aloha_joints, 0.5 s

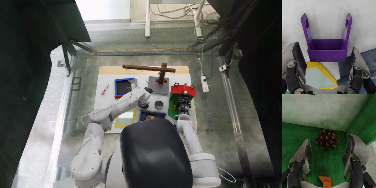R joints -102 -65 77 -93 -77 23 11, 488 -311 34, 92 -17 -34, -11 -98 18, 58. L joints 34 -87 -9 -54 25 14 -72, 446 19 16, 3 -2 -100, -57 -82 0, 84. Camera 29 17 1239, 39 1 -92, 0 -100 -1
[0.593, -1.523, -0.150, -0.947, 0.429, 0.247, -1.250, 0.67, -1.773, -1.133, 1.337, -1.620, -1.337, 0.394, 0.200, 0.46]

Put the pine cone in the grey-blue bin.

[0.576, -1.527, -0.114, -0.940, 0.384, 0.253, -1.230, 0.19, -1.722, -1.146, 1.332, -1.557, -1.333, 0.375, 0.192, 0.46]
